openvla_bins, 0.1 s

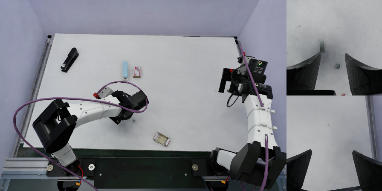R 388 -32 909, 12 -23 97, 98 17 -8, 94. L -110 75 974, -35 -7 93, 66 -72 20, 55. Camera 948, 1 -49 -87

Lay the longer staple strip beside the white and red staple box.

128 128 128 128 128 128 255 128 128 128 129 128 128 147
